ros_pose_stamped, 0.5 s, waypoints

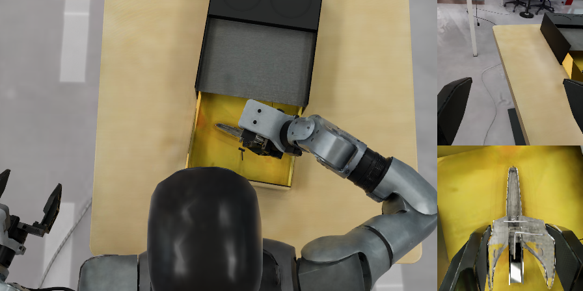R 250 -75 56, 23 51 -83, 91 -42 -1, 44. L 153 285 187, 91 -33 -26, -32 -94 8, 82. Camera 29 0 1027, 20 -1 -98, -4 -100 0
right_pose: {position: {x: 0.2503, y: -0.0754, z: 0.0561}, orientation: {x: -0.808, y: -0.512, z: -0.246, w: 0.159}}
right_gripper: {position: 0.0445}
left_pose: {position: {x: 0.1534, y: 0.2848, z: 0.1874}, orientation: {x: 0.787, y: -0.106, z: 0.595, w: 0.128}}
left_gripper: {position: 0.0818}

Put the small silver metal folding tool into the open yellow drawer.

right_pose: {position: {x: 0.2484, y: -0.0708, z: 0.0516}, orientation: {x: -0.803, y: -0.516, z: -0.248, w: 0.166}}
right_gripper: {position: 0.0000}
left_pose: {position: {x: 0.1534, y: 0.2849, z: 0.1875}, orientation: {x: 0.787, y: -0.106, z: 0.595, w: 0.128}}
